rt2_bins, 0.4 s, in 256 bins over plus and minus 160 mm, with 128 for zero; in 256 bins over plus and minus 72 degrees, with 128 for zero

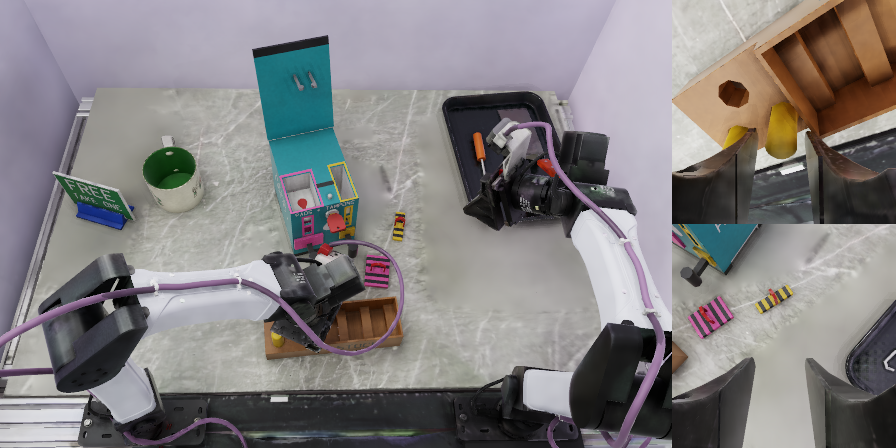R 321 -245 199, 54 65 -54, 75 -66 -4, 40. L 134 52 60, 23 -11 -97, -41 -91 0, 34. Camera -174 22 975, 50 -3 -87, -2 -100 3

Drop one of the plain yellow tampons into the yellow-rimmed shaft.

0 92 191 152 141 111 160 143 128 127 129 128 128 128 255
